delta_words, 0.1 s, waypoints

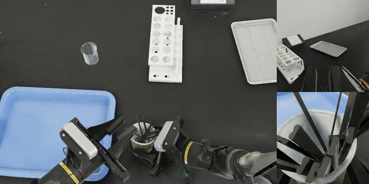R -14 818 307, -82 41 40, 45 2 89, 55. L -51 631 270, 71 6 70, 70 3 -72, 13. Camera 862, -3 87 48, 100 4 0

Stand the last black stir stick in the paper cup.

R right 0 tipaway 0 close 1 L left 2 down 6 away 1 tipnear 1 ccw 1 tipleft 1 close 1
